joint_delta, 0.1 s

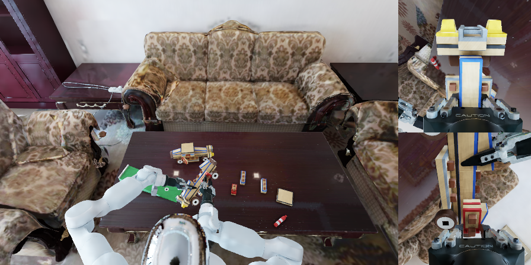R joints -26 57 -40 119 -117 -33 -73, 540 -60 276, 99 0 -16, 11 73 68, 31. L joints -9 -44 58 -77 100 -26 -44, 536 19 181, 9 -88 -47, 79 35 -50, 31. Camera -81 -59 1262, 70 4 -71, 3 -100 -3

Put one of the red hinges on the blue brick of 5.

R497502500497498499504469 L500500500500500500500469
